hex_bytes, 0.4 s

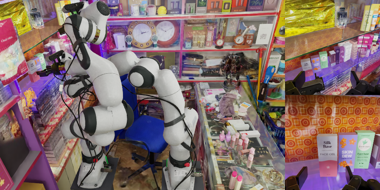R -629 537 1217, -91 21 36, 37 0 93, 76. L -422 309 1210, -71 40 58, 64 0 77, 89. Camera 1111, -2 52 86, 100 5 0

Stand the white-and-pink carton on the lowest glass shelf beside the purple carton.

done
